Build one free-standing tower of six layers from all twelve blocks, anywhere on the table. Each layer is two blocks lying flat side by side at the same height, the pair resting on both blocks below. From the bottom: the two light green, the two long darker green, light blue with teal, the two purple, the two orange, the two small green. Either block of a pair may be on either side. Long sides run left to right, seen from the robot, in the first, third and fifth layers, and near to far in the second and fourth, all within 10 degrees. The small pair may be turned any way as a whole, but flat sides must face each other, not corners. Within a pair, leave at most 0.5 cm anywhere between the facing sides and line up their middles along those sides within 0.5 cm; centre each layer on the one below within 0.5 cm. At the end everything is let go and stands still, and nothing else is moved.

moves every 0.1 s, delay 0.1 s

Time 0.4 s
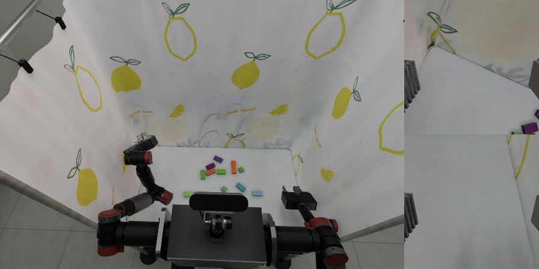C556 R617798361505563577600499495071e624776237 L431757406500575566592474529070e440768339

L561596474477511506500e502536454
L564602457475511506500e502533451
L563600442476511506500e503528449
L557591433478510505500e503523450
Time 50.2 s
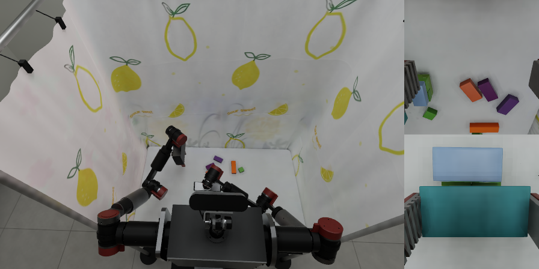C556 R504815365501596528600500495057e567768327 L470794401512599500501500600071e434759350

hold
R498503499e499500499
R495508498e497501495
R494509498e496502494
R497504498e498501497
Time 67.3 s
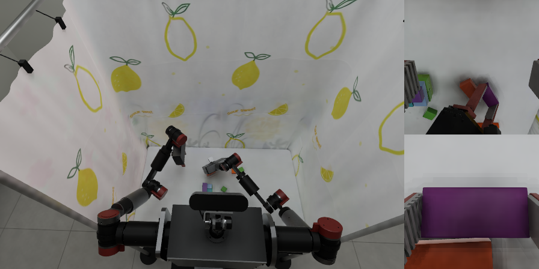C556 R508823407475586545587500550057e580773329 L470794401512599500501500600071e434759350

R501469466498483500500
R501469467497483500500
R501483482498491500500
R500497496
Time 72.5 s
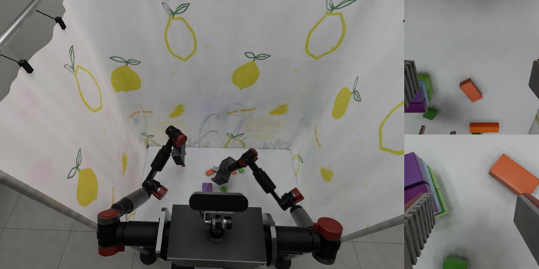C556 R516812389459589520549503587049e595774333 L470794401512599500501500600071e434759350

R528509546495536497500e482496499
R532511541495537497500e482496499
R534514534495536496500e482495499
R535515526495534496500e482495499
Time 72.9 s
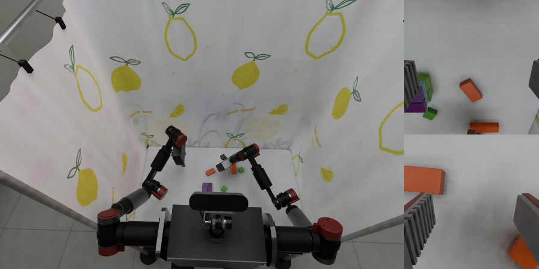C556 R531817407479593530589505546049e588772333 L470794401512599500501500600071e434759350

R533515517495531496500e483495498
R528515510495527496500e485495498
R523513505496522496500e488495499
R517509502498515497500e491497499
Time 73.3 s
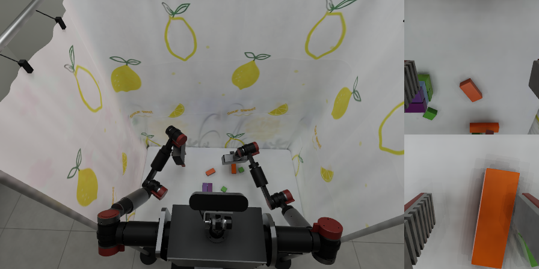C556 R544824412497596528600501505049e582770333 L470794401512599500501500600071e434759350

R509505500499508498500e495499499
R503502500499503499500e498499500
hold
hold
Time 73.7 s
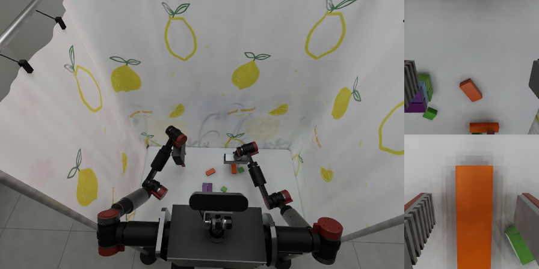C556 R546825412501596527600499498049e580769332 L470794401512599500501500600071e434759350

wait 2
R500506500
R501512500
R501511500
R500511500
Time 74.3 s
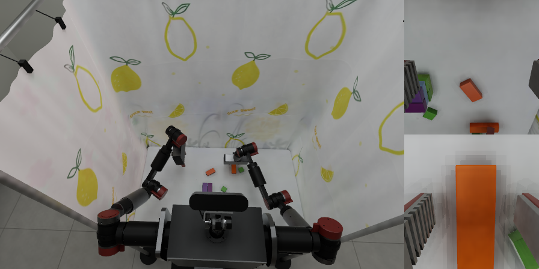C556 R546828412501596527600500498049e580770332 L470794401512599500501500600071e434759350

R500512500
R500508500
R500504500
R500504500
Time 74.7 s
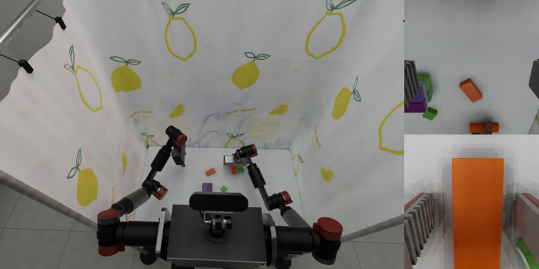C556 R546831412501596527600500498049e580770331 L470794401512599500501500600071e434759350

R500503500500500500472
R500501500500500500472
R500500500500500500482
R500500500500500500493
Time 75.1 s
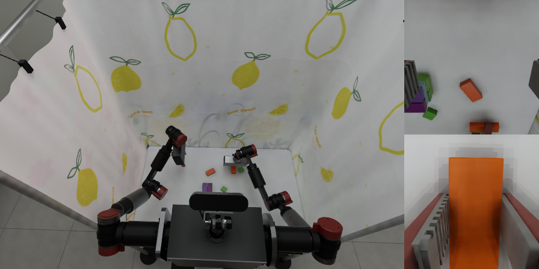C556 R546832412501596527600500498027e580770331 L470794401512599500501500600071e434759350

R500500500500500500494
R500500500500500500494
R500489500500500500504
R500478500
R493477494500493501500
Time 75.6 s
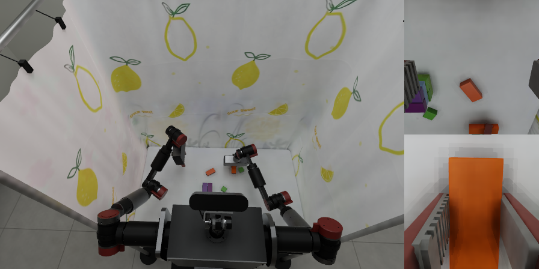C556 R546828412501596527600499497027e580770331 L470794401512599500501500600071e434759350

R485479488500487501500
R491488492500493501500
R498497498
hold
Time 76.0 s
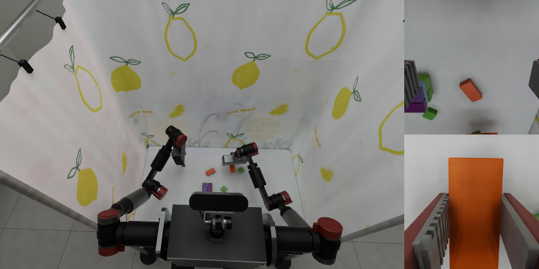C556 R542822409497596527600501509027e580770331 L470794401512599500501500600071e434759350

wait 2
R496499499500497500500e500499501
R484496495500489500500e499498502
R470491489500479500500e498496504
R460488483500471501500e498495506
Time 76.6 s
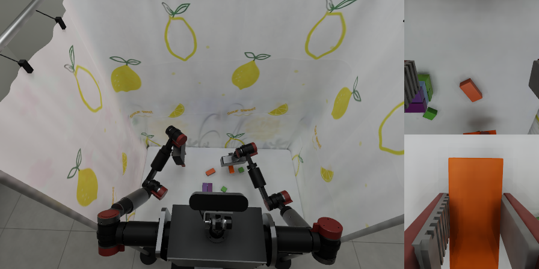C556 R536821407492596526597501526027e579770332 L470794401512599500501500600071e434759350

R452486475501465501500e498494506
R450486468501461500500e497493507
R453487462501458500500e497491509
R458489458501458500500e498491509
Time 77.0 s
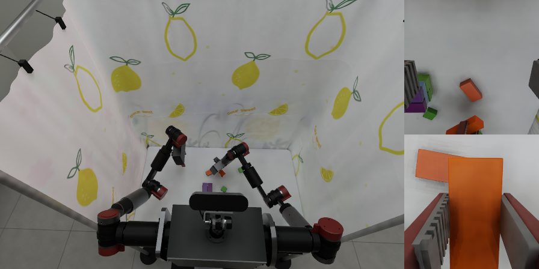C556 R514815394478596518565501576027e579767335 L470794401512599500501500600071e434759350

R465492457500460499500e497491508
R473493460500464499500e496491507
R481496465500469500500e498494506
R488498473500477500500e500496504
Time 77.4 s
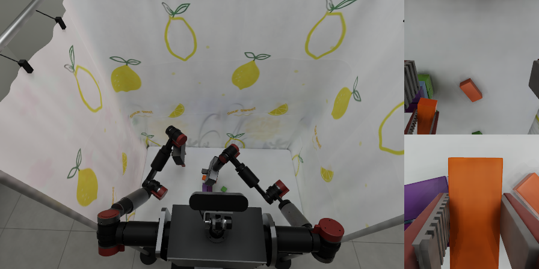C556 R501812377472596504514500599027e578764338 L470794401512599500501500600071e434759350

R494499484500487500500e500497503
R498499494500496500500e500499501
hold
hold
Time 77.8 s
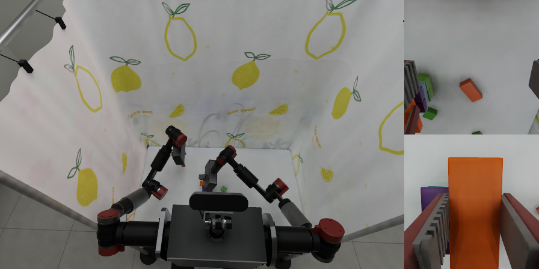C556 R500812373472596500503500600027e578763339 L470794401512599500501500600071e434759350

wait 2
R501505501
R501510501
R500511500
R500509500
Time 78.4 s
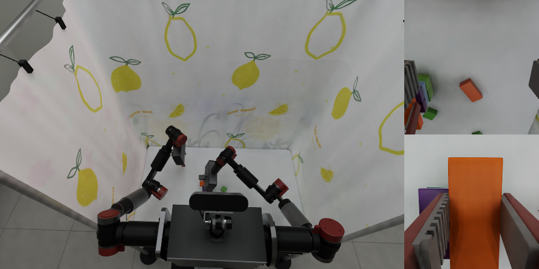C556 R499815373472596500503500600027e578764338 L470794401512599500501500600071e434759350

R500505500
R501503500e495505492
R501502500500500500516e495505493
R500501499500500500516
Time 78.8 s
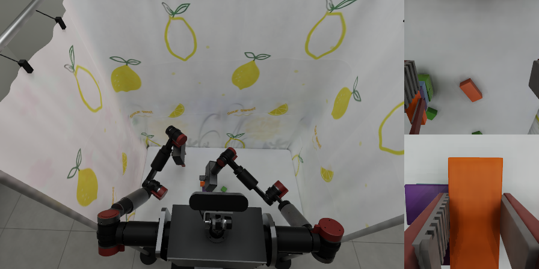C556 R500817373472596501503500600034e577765336 L470794401512599500501500600071e434759350

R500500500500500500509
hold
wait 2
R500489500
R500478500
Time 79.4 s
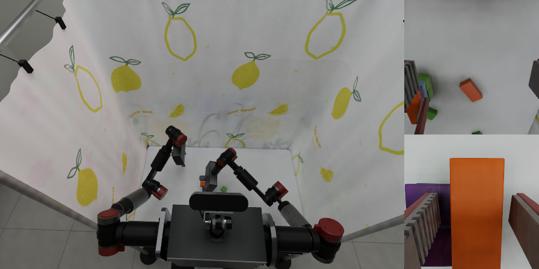C556 R501816373473596501503500600043e577765337 L470794401512599500501500600071e434759350

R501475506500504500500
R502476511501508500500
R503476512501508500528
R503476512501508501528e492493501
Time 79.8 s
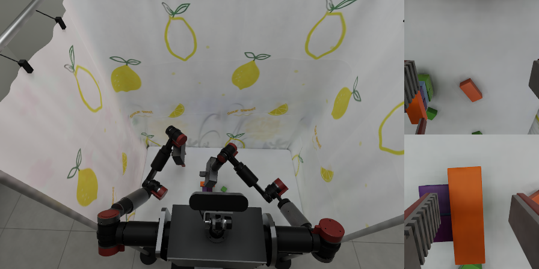C556 R501805376473596503512500599053e576762339 L470794401512599500501500600071e434759350

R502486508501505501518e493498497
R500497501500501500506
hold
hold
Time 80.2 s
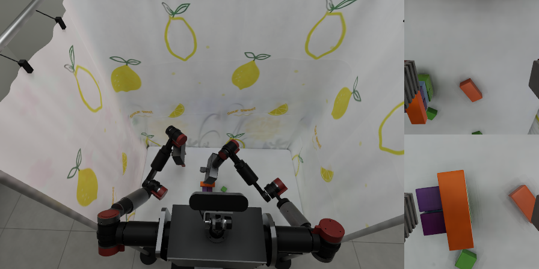C556 R501801378472596505516499599071e574761339 L470794401512599500501500600071e434759350

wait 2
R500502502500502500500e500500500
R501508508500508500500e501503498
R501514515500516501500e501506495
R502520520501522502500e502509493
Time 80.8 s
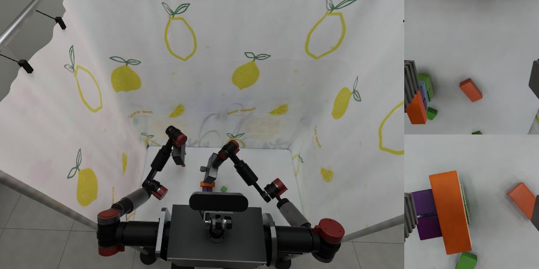C556 R502804381473596509529499596071e574762338 L470794401512599500501500600071e434759350

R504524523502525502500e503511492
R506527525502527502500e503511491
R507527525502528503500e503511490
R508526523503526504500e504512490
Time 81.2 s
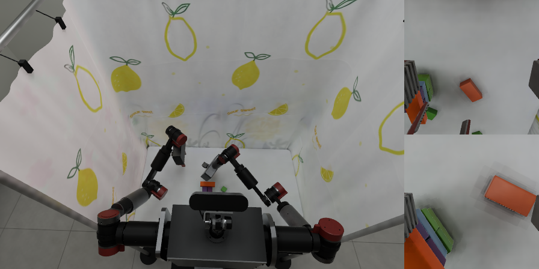C556 R504815392475594523566499575071e575766334 L470794401512599500501500600071e434759350

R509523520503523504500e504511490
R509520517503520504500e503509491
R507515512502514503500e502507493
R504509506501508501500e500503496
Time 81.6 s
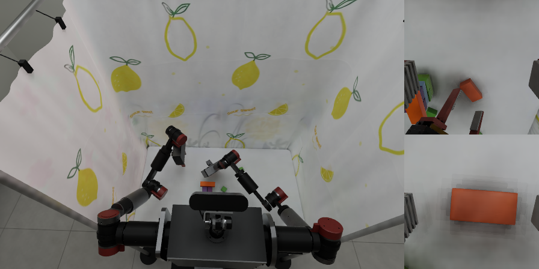C556 R508823399479592534585500553071e576770331 L470794401512599500501500600071e434759350

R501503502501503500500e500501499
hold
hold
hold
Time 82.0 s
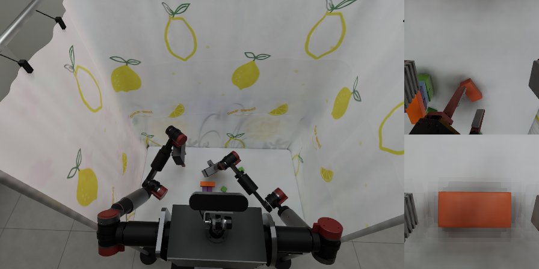C556 R508824400480592535587500550071e577771330 L470794401512599500501500600071e434759350

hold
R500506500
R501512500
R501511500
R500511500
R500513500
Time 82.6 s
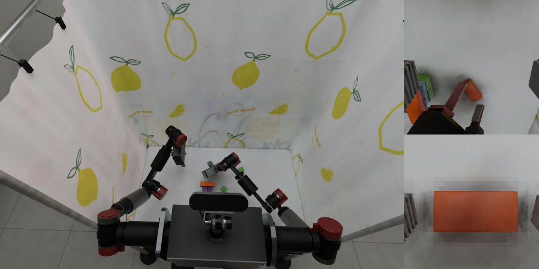C556 R508829400480591535587500550071e577771329 L470794401512599500501500600071e434759350

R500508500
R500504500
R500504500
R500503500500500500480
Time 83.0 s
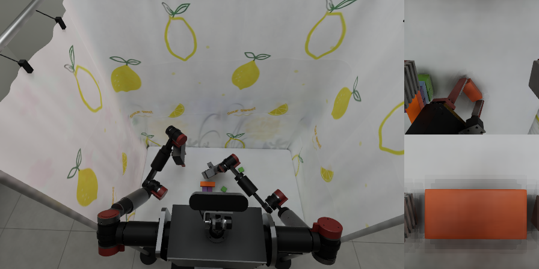C556 R508832400480591535587500549071e577772328 L470794401512599500501500600071e434759350

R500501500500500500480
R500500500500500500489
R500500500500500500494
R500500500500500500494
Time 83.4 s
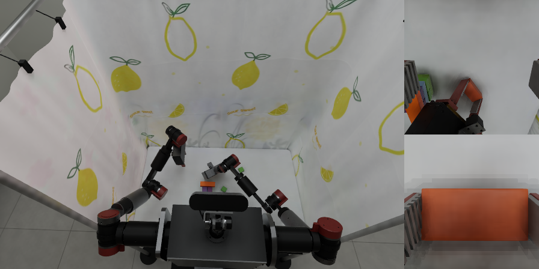C556 R508832400480591535587500549057e577772328 L470794401512599500501500600071e434759350

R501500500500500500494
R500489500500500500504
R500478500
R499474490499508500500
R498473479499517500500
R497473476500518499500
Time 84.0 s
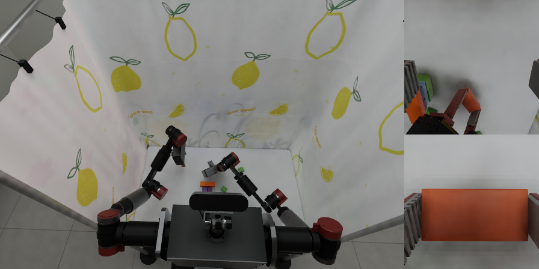C556 R508822396485592537593500538057e574771328 L470794401512599500501500600071e434759350

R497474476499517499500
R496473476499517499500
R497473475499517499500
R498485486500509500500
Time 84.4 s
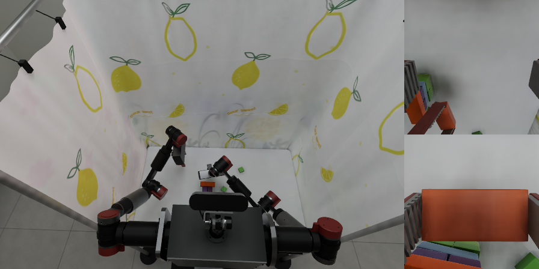C556 R507811385497593537599499511057e567769325 L470794401512599500501500600071e434759350

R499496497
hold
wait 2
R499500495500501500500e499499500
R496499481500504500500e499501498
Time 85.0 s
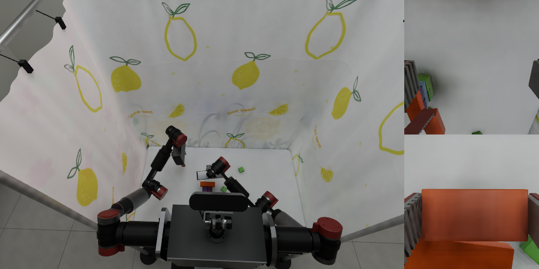C556 R506809384497592539600499509057e564769323 L470794401512599500501500600071e434759350

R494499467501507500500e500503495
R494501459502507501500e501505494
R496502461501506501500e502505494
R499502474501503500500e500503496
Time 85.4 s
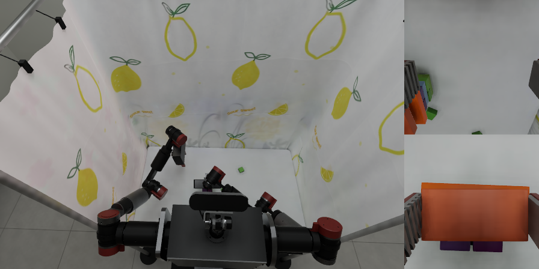C556 R503809368500592540600500498057e565770322 L470794401512599500501500600071e434759350

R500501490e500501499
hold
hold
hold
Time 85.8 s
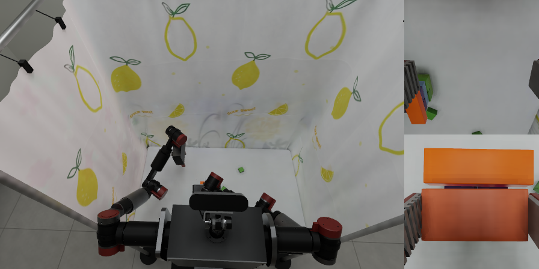C556 R503809365501591541600500498057e565771321 L470794401512599500501500600071e434759350

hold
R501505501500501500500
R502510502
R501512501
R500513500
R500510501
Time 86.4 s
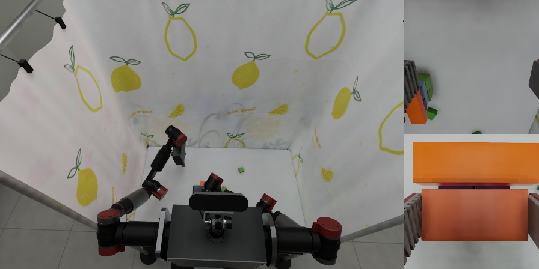C556 R504814365501591541600500497057e566772320 L470794401512599500501500600071e434759350

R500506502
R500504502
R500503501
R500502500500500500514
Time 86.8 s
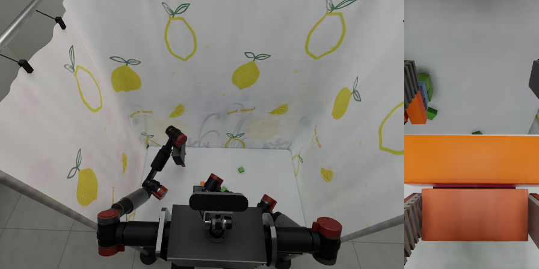C556 R504816366501591541600500497057e566773320 L470794401512599500501500600071e434759350

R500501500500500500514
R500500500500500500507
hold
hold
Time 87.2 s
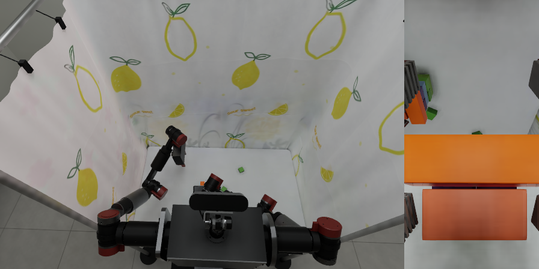C556 R504816366501591541600500497071e567772321 L470794401512599500501500600071e434759350

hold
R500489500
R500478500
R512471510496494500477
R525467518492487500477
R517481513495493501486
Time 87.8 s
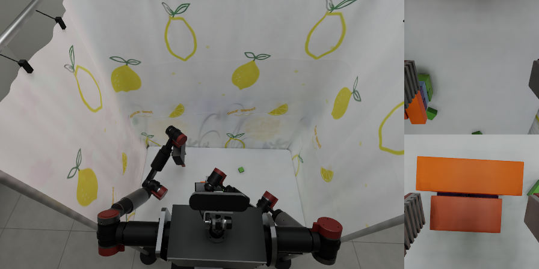C556 R509805370497594535600500507052e568770325 L470794401512599500501500600071e434759350

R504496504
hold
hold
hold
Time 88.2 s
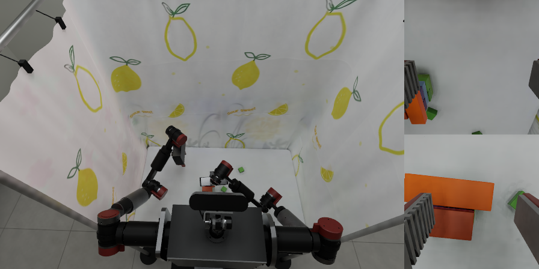C556 R510804371497594534600501507049e571770328 L470794401512599500501500600071e434759350

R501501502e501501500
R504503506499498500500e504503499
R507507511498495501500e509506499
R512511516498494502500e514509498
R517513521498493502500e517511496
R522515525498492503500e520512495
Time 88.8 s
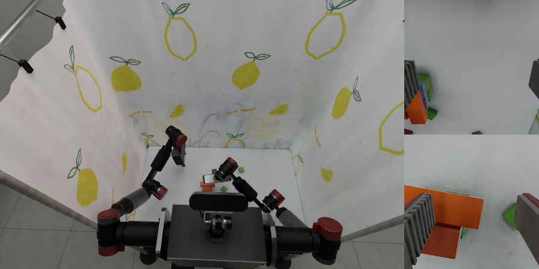C556 R515808378491595531598504517049e576773327 L470794401512599500501500600071e434759350

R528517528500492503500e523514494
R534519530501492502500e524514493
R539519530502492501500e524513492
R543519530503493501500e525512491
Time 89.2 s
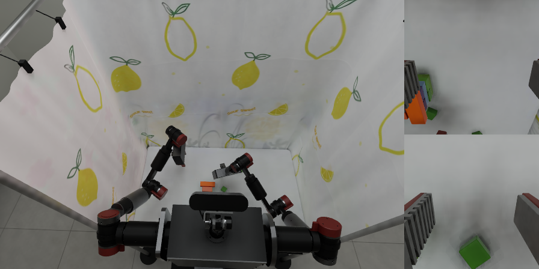C556 R530815390484594530595506531049e585778324 L470794401512599500501500600071e434759350

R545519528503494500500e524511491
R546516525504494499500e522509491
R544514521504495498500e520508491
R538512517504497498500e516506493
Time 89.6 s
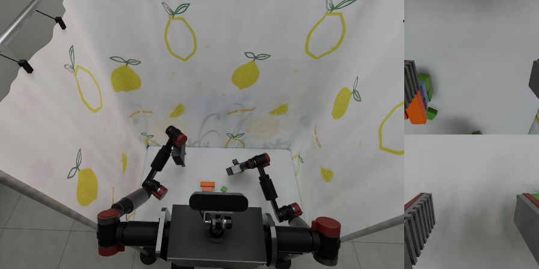C556 R549822401482592534591502541049e594782320 L470794401512599500501500600071e434759350

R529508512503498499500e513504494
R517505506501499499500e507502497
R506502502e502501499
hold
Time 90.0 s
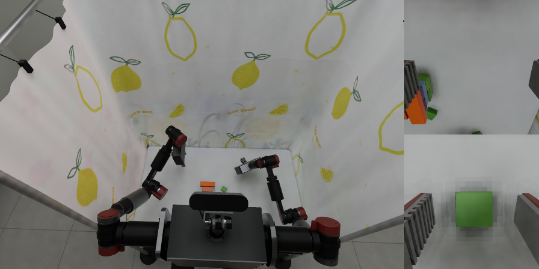C556 R558824404483592536591500542049e599783318 L470794401512599500501500600071e434759350

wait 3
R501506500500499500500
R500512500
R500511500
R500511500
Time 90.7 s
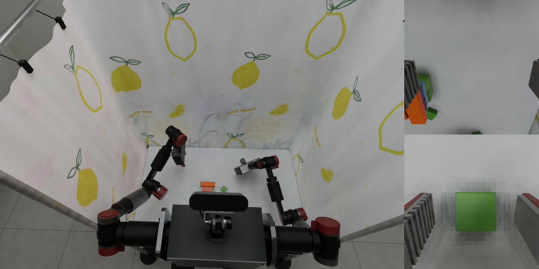C556 R557828404482591536590500543049e599784317 L470794401512599500501500600071e434759350

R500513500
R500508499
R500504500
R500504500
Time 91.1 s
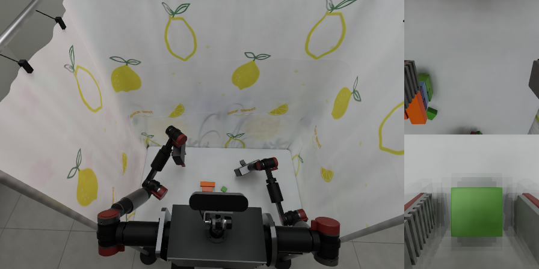C556 R557831404482591536590500543049e599784316 L470794401512599500501500600071e434759350

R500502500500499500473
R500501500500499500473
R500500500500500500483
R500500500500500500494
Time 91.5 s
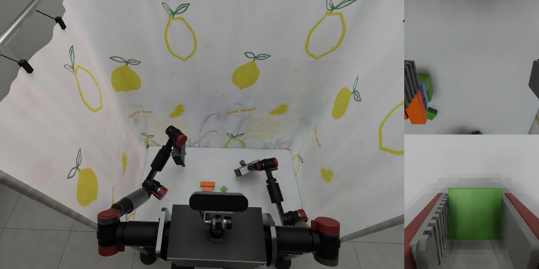C556 R557832404482592536590500544028e599784316 L470794401512599500501500600071e434759350

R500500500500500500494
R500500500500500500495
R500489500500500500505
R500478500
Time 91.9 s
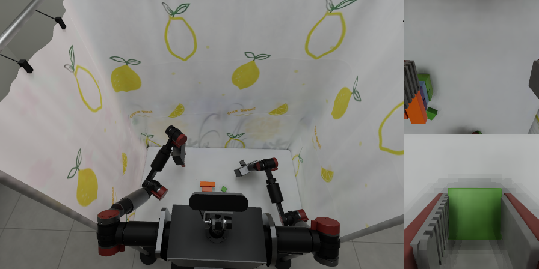C556 R558831403482592536590500544028e599784316 L470794401512599500501500600071e434759350

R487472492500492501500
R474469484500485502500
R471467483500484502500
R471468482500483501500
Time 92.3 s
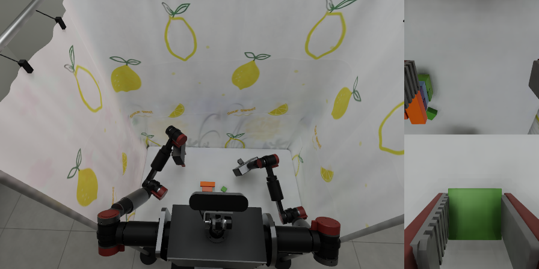C556 R549818399475591532581502559028e598782319 L470794401512599500501500600071e434759350

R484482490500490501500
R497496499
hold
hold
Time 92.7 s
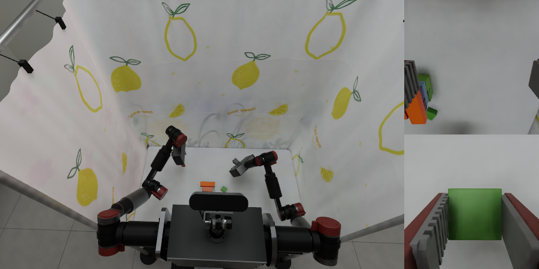C556 R544812396470591530575503566028e595780323 L470794401512599500501500600071e434759350

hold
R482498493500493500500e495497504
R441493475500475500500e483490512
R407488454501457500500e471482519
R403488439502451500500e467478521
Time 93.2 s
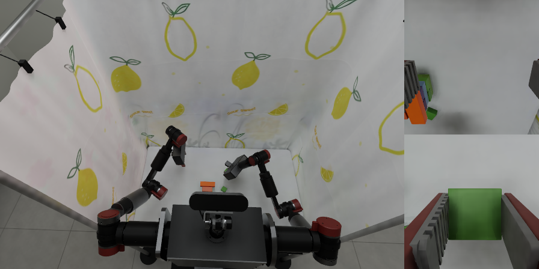C556 R522810386462591517546502589028e590777326 L470794401512599500501500600071e434759350

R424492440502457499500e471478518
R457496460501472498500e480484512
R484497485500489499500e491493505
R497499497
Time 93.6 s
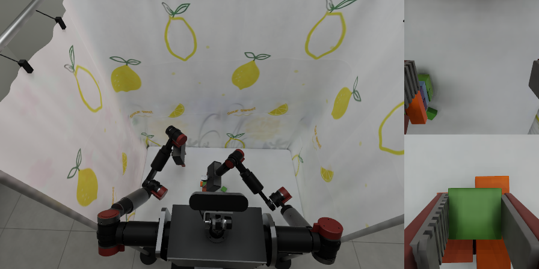C556 R499808369459591501504501600028e581771332 L470794401512599500501500600071e434759350

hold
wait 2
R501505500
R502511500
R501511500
